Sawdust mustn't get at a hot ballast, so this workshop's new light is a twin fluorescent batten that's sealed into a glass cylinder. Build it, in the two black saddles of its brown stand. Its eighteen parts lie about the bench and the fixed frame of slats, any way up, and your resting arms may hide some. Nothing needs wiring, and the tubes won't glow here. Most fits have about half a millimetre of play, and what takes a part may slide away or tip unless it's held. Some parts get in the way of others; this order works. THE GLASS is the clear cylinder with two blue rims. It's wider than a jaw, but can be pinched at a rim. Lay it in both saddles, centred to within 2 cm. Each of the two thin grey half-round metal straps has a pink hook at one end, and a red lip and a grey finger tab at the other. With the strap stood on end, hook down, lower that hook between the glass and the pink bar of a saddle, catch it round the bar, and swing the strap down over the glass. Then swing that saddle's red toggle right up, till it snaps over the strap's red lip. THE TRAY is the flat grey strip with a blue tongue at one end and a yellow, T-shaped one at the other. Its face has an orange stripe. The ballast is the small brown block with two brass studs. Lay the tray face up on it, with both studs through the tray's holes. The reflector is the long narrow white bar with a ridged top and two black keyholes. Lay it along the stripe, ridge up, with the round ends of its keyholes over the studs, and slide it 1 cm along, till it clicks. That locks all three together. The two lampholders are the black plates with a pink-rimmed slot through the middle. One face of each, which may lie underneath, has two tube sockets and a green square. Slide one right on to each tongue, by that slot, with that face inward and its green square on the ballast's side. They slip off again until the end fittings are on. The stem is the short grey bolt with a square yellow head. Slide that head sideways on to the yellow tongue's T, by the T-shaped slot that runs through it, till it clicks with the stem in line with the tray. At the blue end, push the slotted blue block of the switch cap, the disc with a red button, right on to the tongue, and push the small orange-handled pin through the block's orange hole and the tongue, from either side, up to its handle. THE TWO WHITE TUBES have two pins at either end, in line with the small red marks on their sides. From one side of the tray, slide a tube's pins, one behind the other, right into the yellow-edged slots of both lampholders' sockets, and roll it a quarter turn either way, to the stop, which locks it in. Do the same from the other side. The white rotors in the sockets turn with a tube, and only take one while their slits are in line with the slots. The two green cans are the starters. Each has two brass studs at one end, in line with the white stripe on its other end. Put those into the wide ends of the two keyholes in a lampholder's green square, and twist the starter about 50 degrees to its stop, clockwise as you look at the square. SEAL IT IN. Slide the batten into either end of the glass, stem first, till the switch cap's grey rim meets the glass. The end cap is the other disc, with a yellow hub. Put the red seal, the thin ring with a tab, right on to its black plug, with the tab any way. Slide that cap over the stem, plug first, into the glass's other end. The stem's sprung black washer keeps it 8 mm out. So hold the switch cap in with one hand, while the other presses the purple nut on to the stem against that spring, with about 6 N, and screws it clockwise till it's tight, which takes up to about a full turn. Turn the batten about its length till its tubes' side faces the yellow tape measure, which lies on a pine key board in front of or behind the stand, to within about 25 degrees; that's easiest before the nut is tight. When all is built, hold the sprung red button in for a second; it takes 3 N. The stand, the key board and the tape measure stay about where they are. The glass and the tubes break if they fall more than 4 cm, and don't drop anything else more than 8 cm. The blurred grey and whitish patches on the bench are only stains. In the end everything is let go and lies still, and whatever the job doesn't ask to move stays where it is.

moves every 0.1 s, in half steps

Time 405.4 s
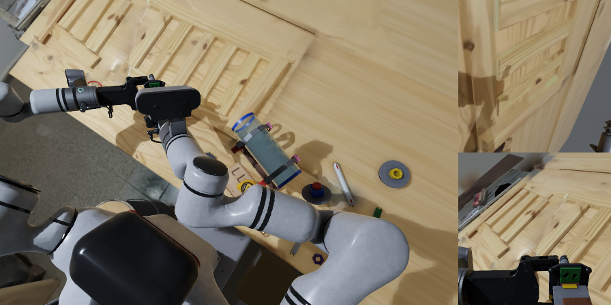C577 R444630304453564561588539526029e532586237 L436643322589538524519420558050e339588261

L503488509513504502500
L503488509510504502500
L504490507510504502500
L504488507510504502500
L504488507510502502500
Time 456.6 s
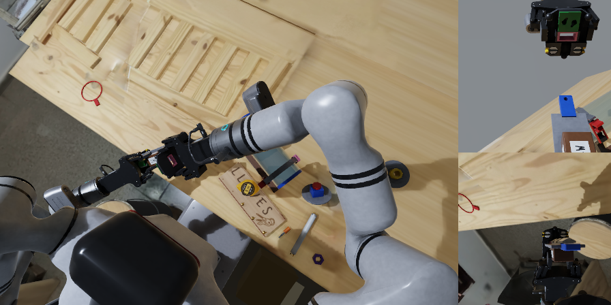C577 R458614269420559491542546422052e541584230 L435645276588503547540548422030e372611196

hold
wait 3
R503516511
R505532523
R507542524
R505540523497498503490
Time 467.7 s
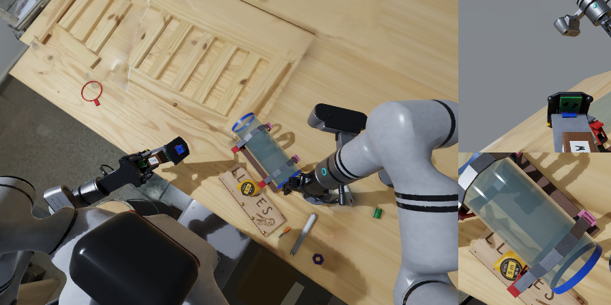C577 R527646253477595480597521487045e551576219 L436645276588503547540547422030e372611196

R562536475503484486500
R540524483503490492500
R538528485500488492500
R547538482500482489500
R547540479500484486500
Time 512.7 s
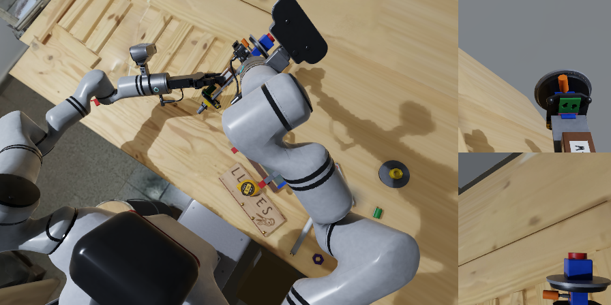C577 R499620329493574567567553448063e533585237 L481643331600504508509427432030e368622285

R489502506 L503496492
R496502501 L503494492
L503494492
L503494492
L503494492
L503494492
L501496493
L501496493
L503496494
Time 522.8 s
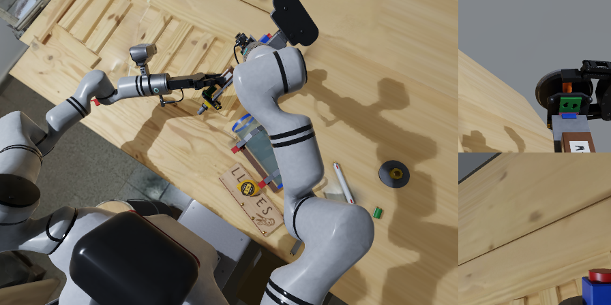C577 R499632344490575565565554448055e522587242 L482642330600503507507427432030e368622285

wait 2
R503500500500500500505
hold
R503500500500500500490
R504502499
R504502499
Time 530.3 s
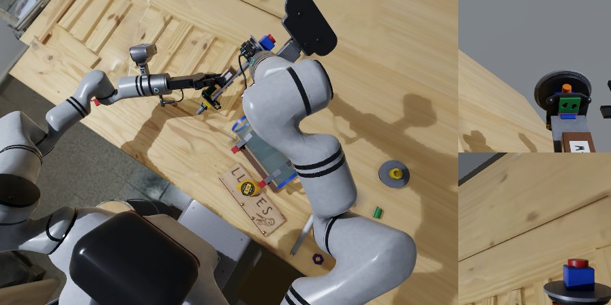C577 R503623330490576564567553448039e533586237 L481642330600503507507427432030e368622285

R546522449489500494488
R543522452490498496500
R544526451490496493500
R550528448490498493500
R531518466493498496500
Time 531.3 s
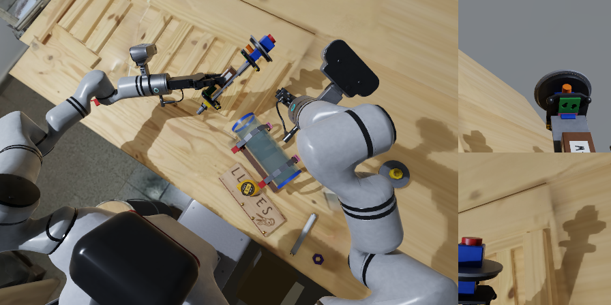C577 R522635308495586550574537444032e546590225 L481642330600503507507427432030e368622285

R537524455490496496500
R549530447489498494500
R533518465493500496500
R530518465492498497500
R539524454490496496500
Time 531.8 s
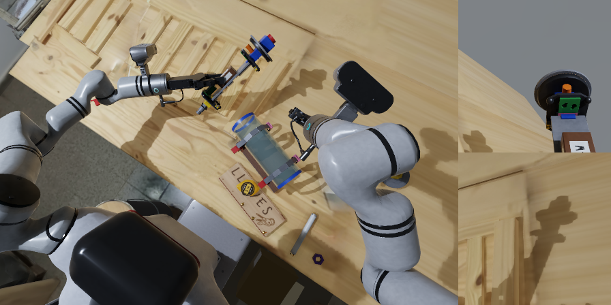C577 R529640298497590544577530444032e550592220 L481642330600503507507427432030e368622285

R547528445489496494500
R530518465493498496500
R530518465493500499500
R539524454490496496500
R547528445489498494500
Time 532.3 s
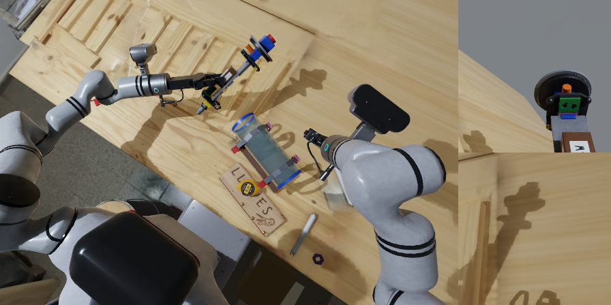C577 R540647286500594535581521445032e554594212 L481642330600503507507427432030e368622285

R529518463492498497500
R530520462492498497500
R539524454490496496500
R547530445487496496500
R530518465492498497500e504512482
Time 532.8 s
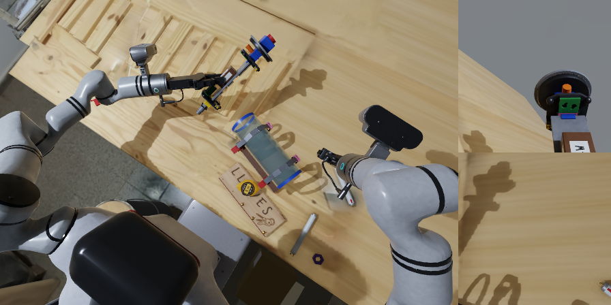C577 R548652276502596528584514447032e557595206 L481642330600503507507427432030e368622285

R530518462492500497500e504512482
R534524455492496497500
R544530445489498497500
R529520463492500497500
R530518462492498497500
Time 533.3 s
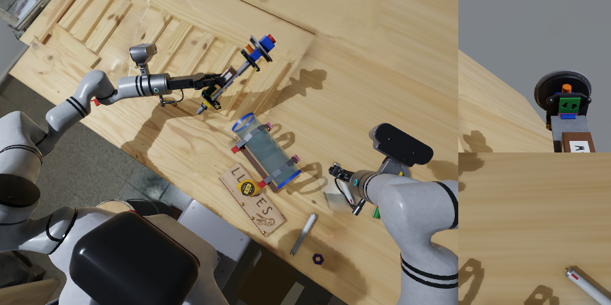C577 R557658265504598520585507448032e558597200 L481642330600503507507427432030e368622285

R539524454490496496500
R546530444487498496500
R530518465492498497500
R530518465493500499500
R539524454490496498500
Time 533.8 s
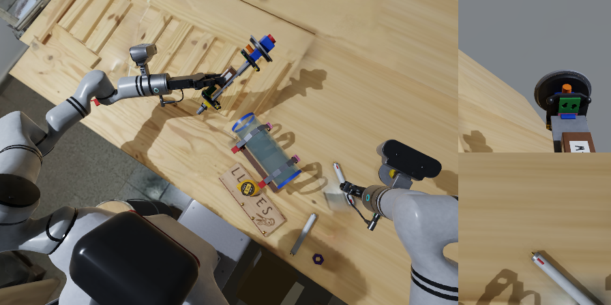C577 R566664254506599512587500452032e559597194 L481642330600503507507427432030e368622285

R547528442487498496500
R530516465493500496500
R529518463493498499500
R539524454490496498500
R543528447487498496500
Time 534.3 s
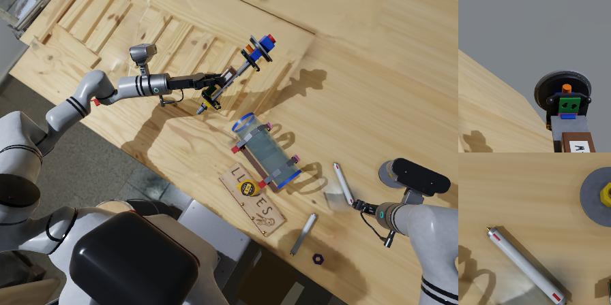C577 R575670243509600503589494455032e560598189 L481642330600503507507427432030e368622285

R530518465492498497500
R524514471493500499500
R524514471494498497500
R523514472496498499500
R519510476494500500500
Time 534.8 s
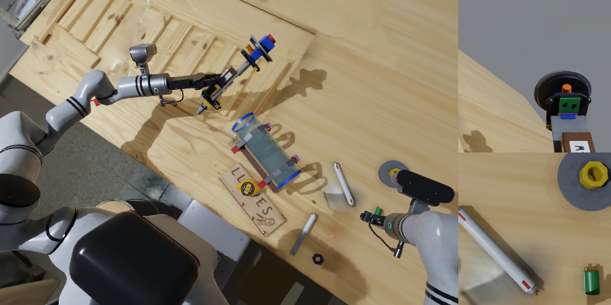C577 R581674235510599498590490457032e560598187 L481642330600503507507427432030e368622285

R516508482
R513506487497498500500
R510506487
R510504487497500497500
R510504487
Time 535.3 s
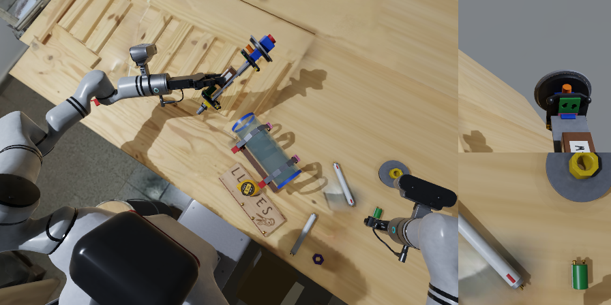C577 R583676232511599495590488458032e560598186 L481642330600503507507427432030e368622285

R509504489
R509504489497500500500
R506502494e499508504
hold
hold
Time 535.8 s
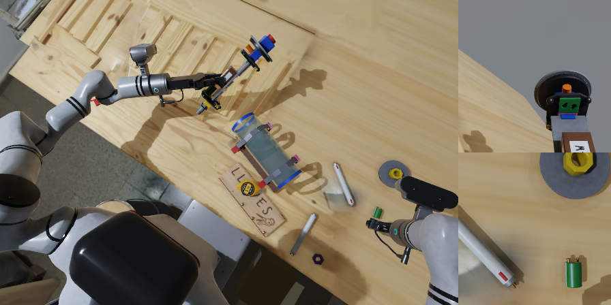C577 R585676231512599494590487459032e560599186 L481642330600503507507427432030e368622285

hold
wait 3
R513514521
R524524538
R521522547
R515522535
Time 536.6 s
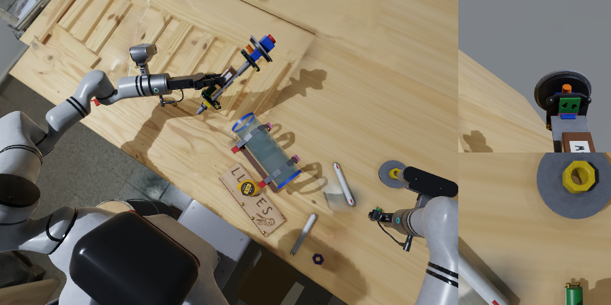C577 R589681237511599494590487458032e559600194 L481642330600503507507427432030e368622285

R511522526501502499500
R510520518
R507516516
R504514510
R501512504
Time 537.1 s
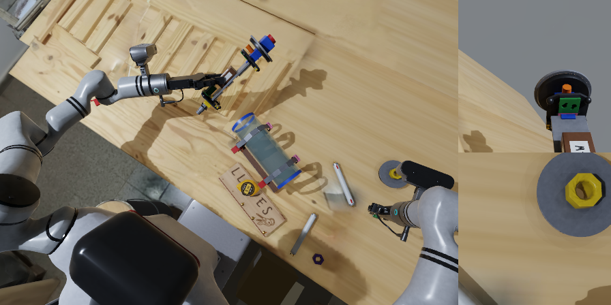C577 R591685240512599494589487457032e557602198 L481642330600503507507427432030e368622285

R501512501
R503514500
R503514497
R501512499
R500506500
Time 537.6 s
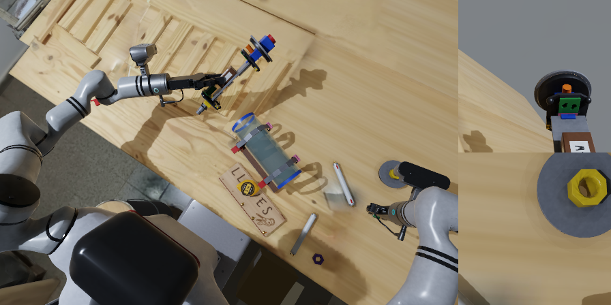C577 R591688240512599494590487457032e557603199 L481642330600503507507427432030e368622285

hold
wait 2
R501502501
R501504501
hold
R500502500
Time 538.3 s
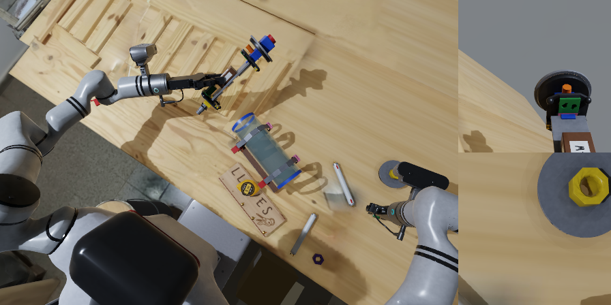C577 R591689240512599494590487457031e556604199 L481642330600503507507427432030e368622285

R500504500
R500504500
R500500500
hold
R500498500
hold
R500498500500500500490
R501498501500500500490
R501498501500500500472
R501498501500500500477
R499498501500500500483
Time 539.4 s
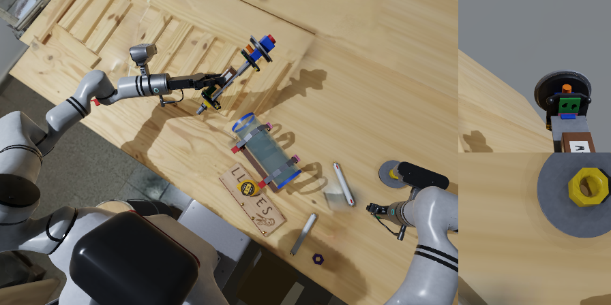C577 R591689240512599494590487457018e556603199 L481642330600503507507427432030e368622285

R499498501500500500483
R500498500500500500483
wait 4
R500476503
R499454504
R487442521507510501490
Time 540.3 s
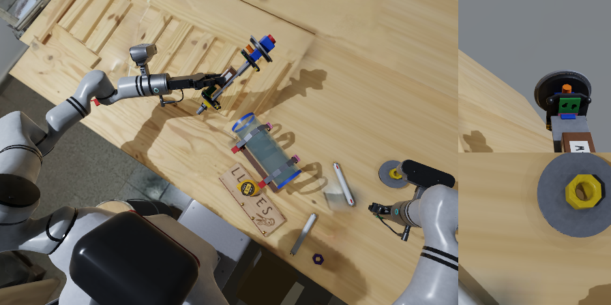C577 R591684240511599494590487458018e557601199 L481642330600503507507427432030e368622285

R474444531510520502490
R476458527507516501490
R474460528508516503490
R469452534510522504490
R470454535510518504490
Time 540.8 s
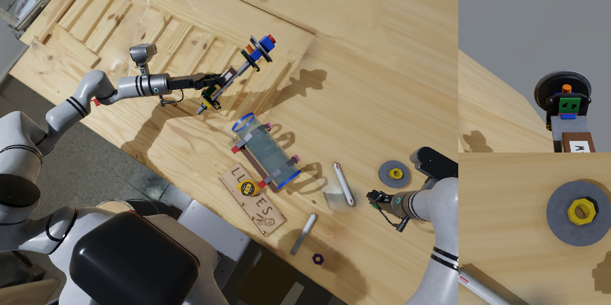C577 R583672248508600500580494440018e558597200 L481642330600503507507427432030e368622285

R471454534510518504490
R467450535510522504490
R470454535508520503490
R469454534510518504490
R466450536508522506490
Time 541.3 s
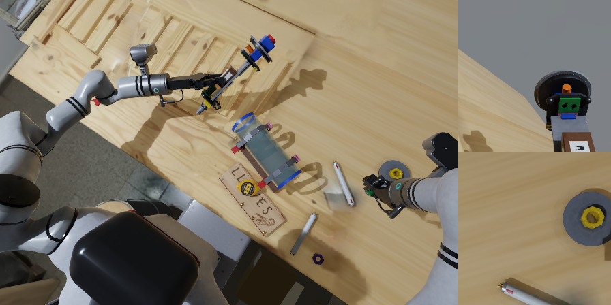C577 R574659257504600508565503424018e558593203 L481642330600503507507427432030e368622285

R469454534508520506490
R470458532508518506490 L514486477501508501490
R471456531508518506490 L529470455504516501490
R469454536508518506490 L536462445507522501490
R480470522506510503490 L520480469506512503490
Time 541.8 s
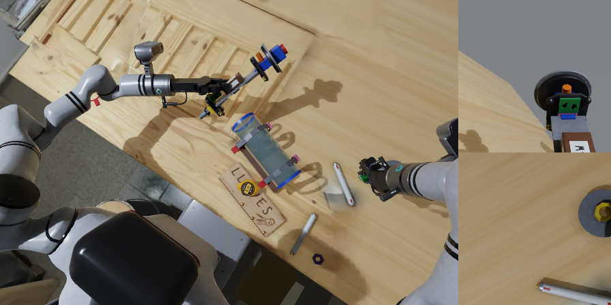C577 R567648265501599514550512414018e557589207 L487637322600504497501428430030e369619288

R479470521504512504490 L520478466507512501490
R473462527506520506490 L527474454506518503490
R469452536510518507490 L533464442508522503490
R481472521506510506490 L519478465507512501490
R481472521504512504490 L516480465506512503490
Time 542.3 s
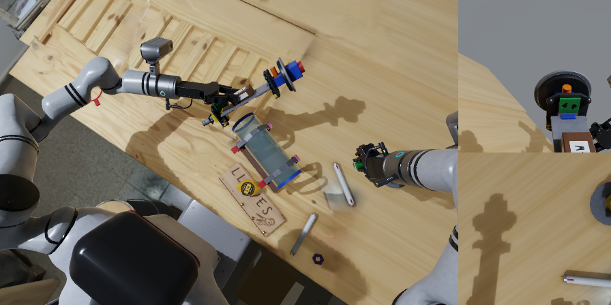C577 R561640271498598519536518408018e555585211 L492630311598506484493432427030e371614292

R471462528504518507490 L522478454508518506490
R466452536508518509490 L527466439511522503490
R479472521506510506490e497476506 L516480465506512503490e511492511
R477472522506512506490e496474504 L514482463507514504490
R473456529506522509490 L519478448511518506490
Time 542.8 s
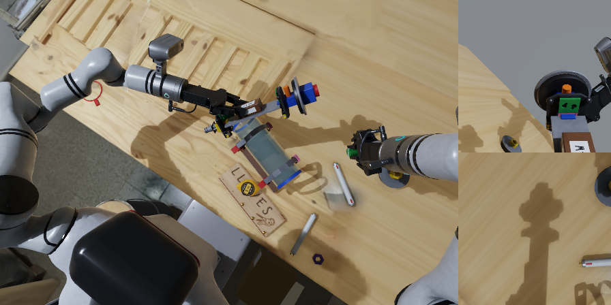C577 R555632277495597523521524405018e554580214 L497626301595511472486435425030e373610297

R467450535507518507490 L520472435513522504490
R467452535507518510490 L517478444514522506490
R464450538508520511490 L516480445514522509490
R466454534507518510490 L515480446514520509490
R479476518503508506490 L513484445518522510490
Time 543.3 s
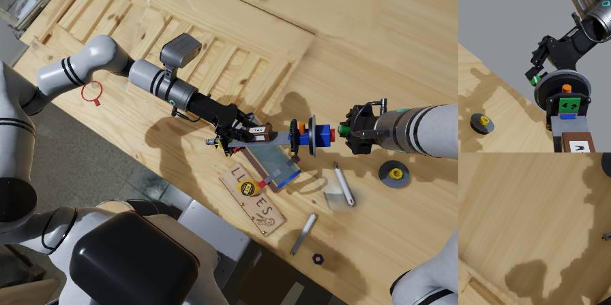C577 R546619286492595531501531405018e549573220 L501620284586523454473443422030e381599304

R493494507 L513486436523526512490e544454524
Re501490493 L513490436525526512490e549452522
Re504490490 L510494445528526512490
L509502458530522513490
L509506466530520513490
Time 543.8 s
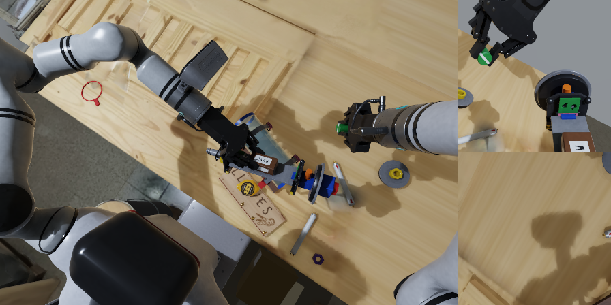C577 R546619286491595530500530405018e549571219 L503619269570545444462457418030e394585309

L512514477532516513490
L514516486534514512490
L517518497535512510490
L518520504535508510490
L524522516537504509490
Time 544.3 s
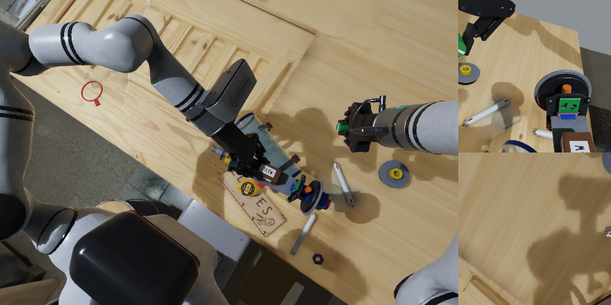C577 R546619286491595530500531405018e549571219 L506625266558566452457474413030e405573308

L528522523540502506490
L535518533538498502490
Re503492492 L536516534537498500490e543472483
Re504490490 L541512539538494499490e541474482
L544512539538492496490
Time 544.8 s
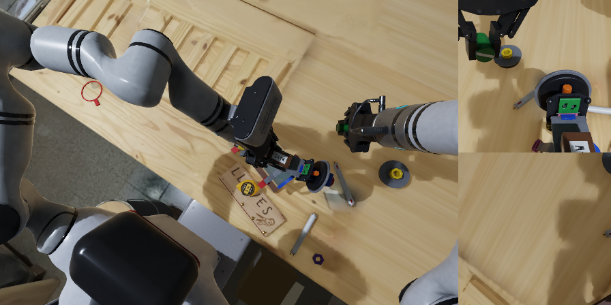C577 R546619286491595530500530405018e550570218 L514632276555582482462505408030e417562303

L549504539538492490490
L551498540535490488490
L552488536533488485490
L548484532531486483490
L532486516520496489490
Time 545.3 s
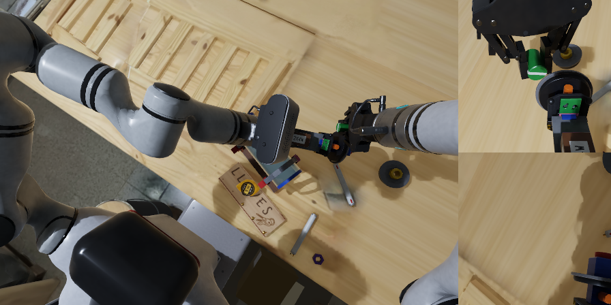C577 R546619286491595530500531405018e550570218 L524632285562577511476532408030e426554297

L527484510517498489490
L530482519516488485490
L530480513518492487490
L518488507513498493490
L514488506509498492490e510514502
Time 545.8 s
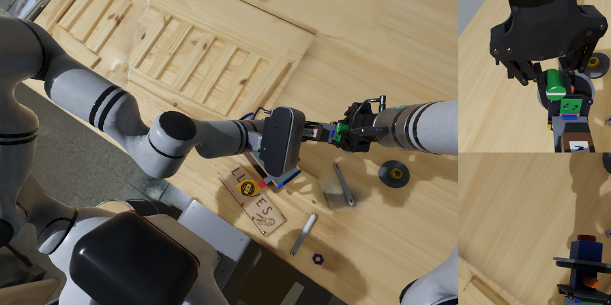C577 R546619286491595530500531405018e550570218 L530628288568569524486545412030e431553293

L514488509507494490490e511516503
L513488507509494492490
L511488506509496492490
L516486504509496492490
Re503492492 L513488507509496492490
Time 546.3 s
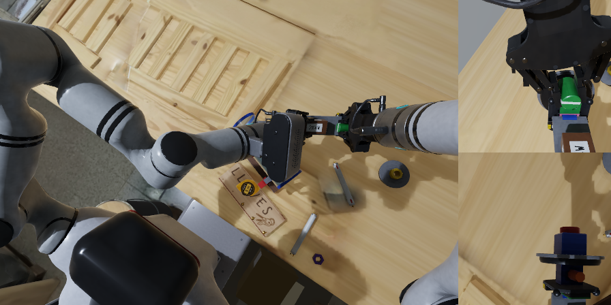C577 R546619286491595530500530405018e550570218 L532626290571563532495551414030e434555292

Re503492492 L511490503506498494490
L506494503
L506494503
L504494504
L504494504
L503494503
L503494503
L506494503
L506494503
L503494503
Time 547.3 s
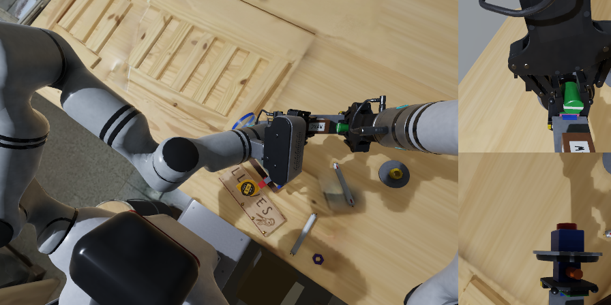C577 R546619286491595530500531405018e550569217 L533626290571561534496552415030e435556292

L503496503
L503494503
L503494503
L503494503
L504494501
L503494503
L503496503
L503496503
L503496503
L503496503
L503496503
L503496503
L503496503
L503498503
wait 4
R500516506497502500490
R500528511494502500490
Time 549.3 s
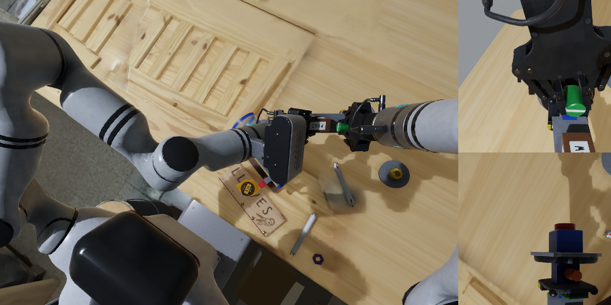C577 R546620287492595529499529404018e549569218 L533625290572561534496552415030e435555292

R497530511493500501490
R496516507
R497514506497500500490
R499516507496500499490
R497518506
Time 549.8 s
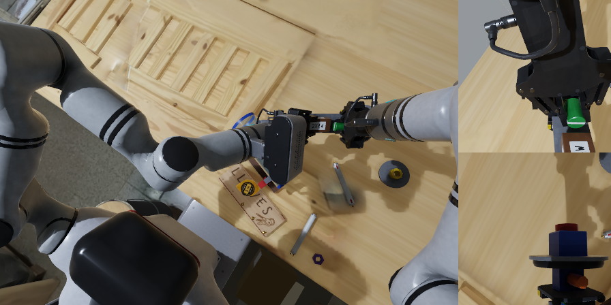C577 R546625289492596526498526403018e547570222 L533625290572561534496552415030e435556292

R497514506496500501490
R499514504
R497514506
R497514506497500500490
R499510501
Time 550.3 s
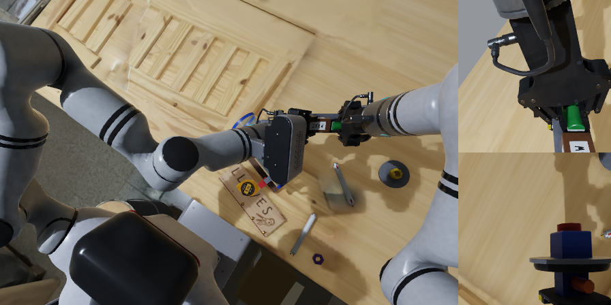C577 R546628290491597524497523403018e545571224 L533625290572561534496552415030e435556292

R497504500
hold
hold
R501500501496498501490
R501500501494496503490
R497500503
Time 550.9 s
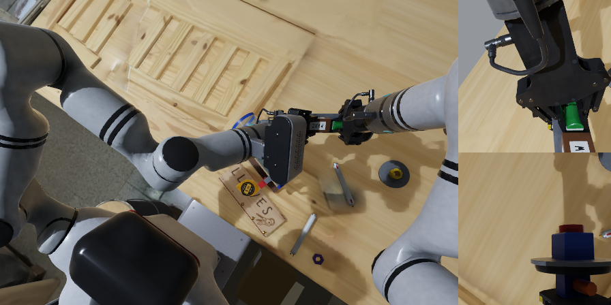C577 R547628290490597521499521402018e543569227 L533625290572561534496552415030e435556292

hold
hold
hold
R501500499
R504500499
R506502500
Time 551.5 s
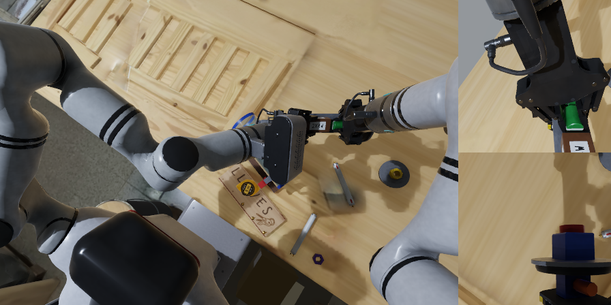C577 R547628290490597521499521402018e542569227 L533625290572561534496552415030e435556292

R506502500
R504500501
R504500501499502501490
R506500500
R506500500
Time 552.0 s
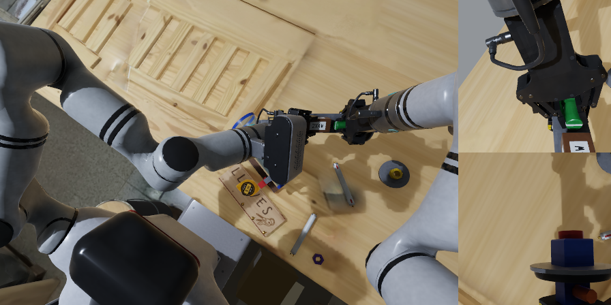C577 R548628290489597520498520402018e541568228 L533625290572561534496552415030e435556292

R506500500
R506502500
R506502500
R506502500
R506500500
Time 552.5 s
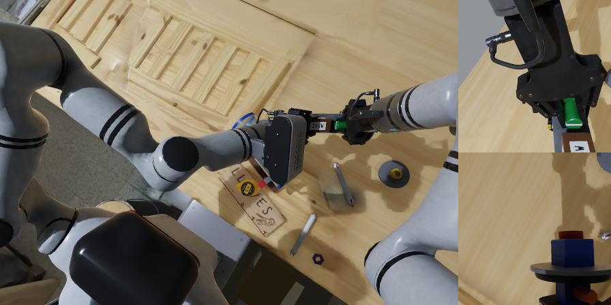C577 R548628290489597520498520402018e540568229 L533625290572561534496552415030e435556292

R506500500
R506502500
R504502501
R504502501
R506502500
R506500500
R506500500
R506500500
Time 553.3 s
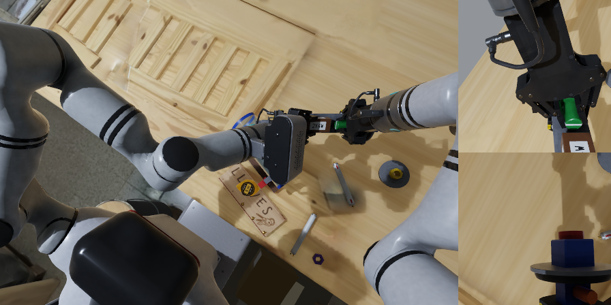C577 R548628290489597520498520402018e541568228 L533625290572561534496552415030e435556292

R506502500
R506502500
R506502500
R506502500
R506502500
R506502500
R504500499
R506500500516502499490
R504500501533504499490
R509502492538504499490 L501498496
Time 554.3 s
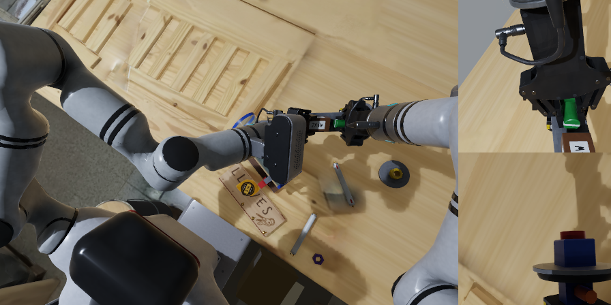C577 R548628292490593535497535406018e551575217 L533625291572561534496552415030e435556292

R509502492538504499490 L501498496
R509502494537504500490
R509502494537504500490
R509502494537504500490
R509502494537506500490
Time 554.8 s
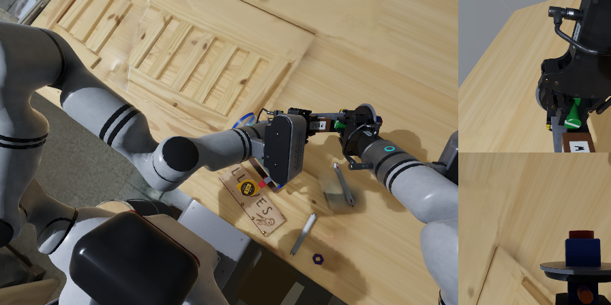C577 R548628292491577563496563422018e561589194 L533625291572561534496552415030e435555292

R507502496538506502490
R507504496540506500490
R506504497537506500490
R506504497537506500490e452598440
R506504497533506502490e448590453
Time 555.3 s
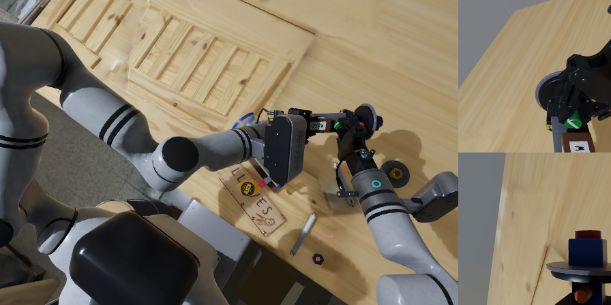C577 R548627292494550586494586450018e555611174 L533625290572561534496552415030e435555292

R506504497527506504490
R506502497520504503490
R506502497517504503490
R507502499516504502490
R507502499516504502490
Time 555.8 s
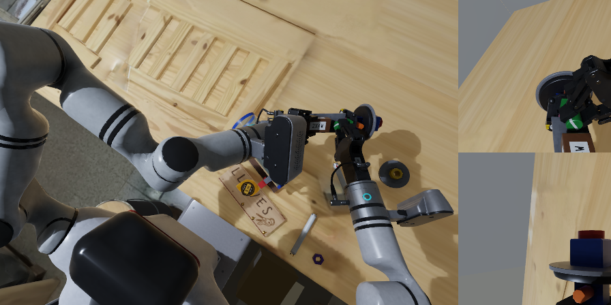C577 R548627291496531595493595469018e544624166 L533625290572561534496552415030e435555292

R500500500500500500490
R500500500500500500490
R503496500504500496490
hold
hold
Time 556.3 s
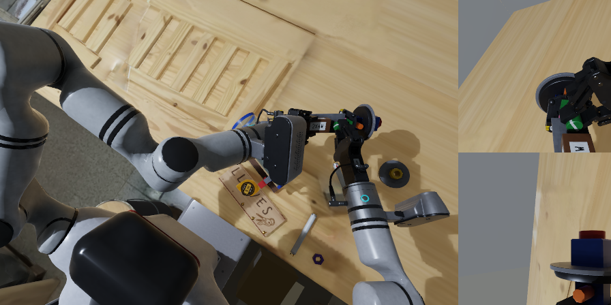C577 R548628291496529596493595471018e543625165 L533625290572561534496552415030e435555292

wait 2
R497496500
R492496500
R492496500
R493498501
R493498501
